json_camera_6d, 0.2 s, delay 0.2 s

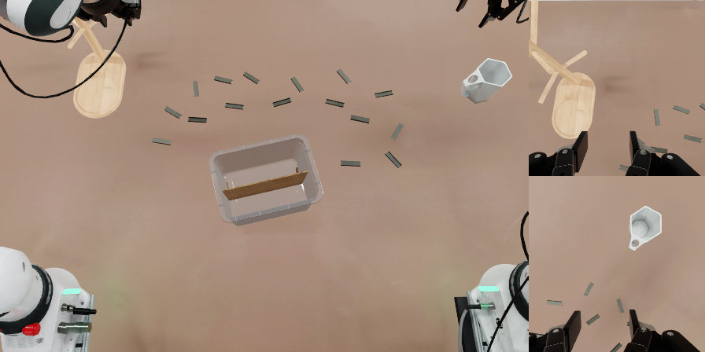R 427 -333 878, 2 38 92, 65 70 -31, 55. L -309 -325 894, -6 2 100, 100 -5 6, 49. Camera 1037, -1 -36 -93
{"right": {"position": [0.427, -0.333, 0.878], "rotation": [0.759, -0.607, 0.235, 0.651, 0.696, -0.305], "gripper": 0.055}, "left": {"position": [-0.309, -0.325, 0.894], "rotation": [-0.051, -0.998, 0.020, 0.997, -0.050, 0.059], "gripper": 0.049}}

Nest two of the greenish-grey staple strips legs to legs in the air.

{"right": {"position": [0.373, -0.306, 0.931], "rotation": [0.889, -0.429, 0.158, 0.457, 0.823, -0.337], "gripper": 0.056}, "left": {"position": [-0.276, -0.306, 0.943], "rotation": [-0.065, -0.991, -0.116, 0.995, -0.073, 0.072], "gripper": 0.048}}
